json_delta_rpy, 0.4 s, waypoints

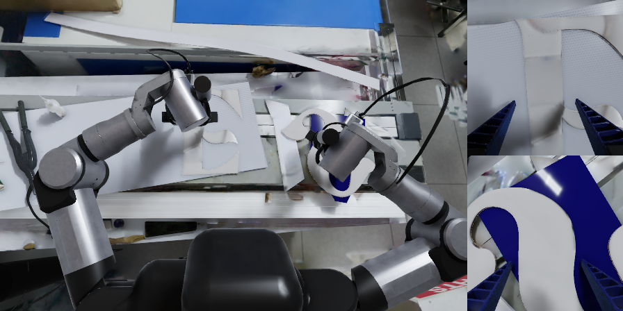R 396 -342 26, 36 -26 -90, -59 -80 -1, 99. L 478 86 37, 27 1 -96, 2 -100 0, 91. Camera 147 5 860, 26 -5 -96, -1 -100 5

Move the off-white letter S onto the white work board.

{"right": {"position": {"x": -0.1, "y": 0.0, "z": -9.6}, "rotation": {"roll": -0.1, "pitch": 0.0, "yaw": 0.3}, "grip": 0.95}, "left": {"position": {"x": -0.2, "y": -0.2, "z": 0.1}, "rotation": {"roll": 0.0, "pitch": 0.0, "yaw": -0.1}, "grip": 0.87}}
